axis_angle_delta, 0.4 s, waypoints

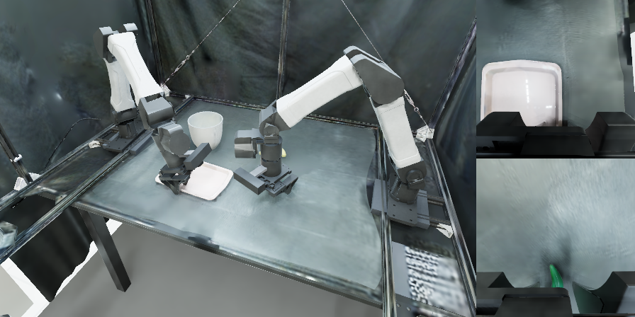R -62 -137 19, 6 -5 -100, 45 89 -2, 61. L -173 152 15, 1 -34 -94, -100 7 -3, 43. Camera -709 -248 599, 75 29 -60, 36 -93 0

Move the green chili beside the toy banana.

right position: 0.1 0.0 -0.7; rotation: 0.37 0.16 -0.92 2.1; gripper: 6.2
left position: -0.4 -0.9 -0.6; rotation: -0.88 0.46 -0.10 3.0; gripper: 0.7
